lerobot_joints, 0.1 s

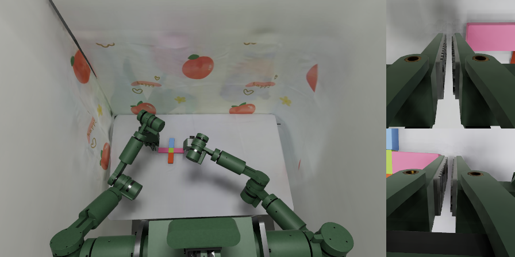R joints 155 -119 28 42 40 -82 -116, 500 40 46, 21 20 -96, 0 -98 -21, 5. L joints -135 -107 118 -62 -11 112 -32, 512 233 44, -7 0 -100, -4 -100 0, 5. Camera 41 21 1271, 43 -1 -90, -3 -100 0
{"right_j1.pos": 155.5, "right_j2.pos": -119.2, "right_j3.pos": 28.2, "right_j4.pos": 42.4, "right_j5.pos": 39.9, "right_j6.pos": -82.1, "right_j7.pos": -115.9, "right_grip.pos": 6, "left_j1.pos": -134.5, "left_j2.pos": -107.1, "left_j3.pos": 118.1, "left_j4.pos": -62.4, "left_j5.pos": -11.1, "left_j6.pos": 112.0, "left_j7.pos": -32.3, "left_grip.pos": 6}

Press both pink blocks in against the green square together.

{"right_j1.pos": 156.6, "right_j2.pos": -118.8, "right_j3.pos": 29.1, "right_j4.pos": 44.0, "right_j5.pos": 40.3, "right_j6.pos": -84.1, "right_j7.pos": -115.5, "right_grip.pos": 56, "left_j1.pos": -135.6, "left_j2.pos": -107.2, "left_j3.pos": 117.6, "left_j4.pos": -63.2, "left_j5.pos": -11.5, "left_j6.pos": 113.8, "left_j7.pos": -32.4, "left_grip.pos": 56}
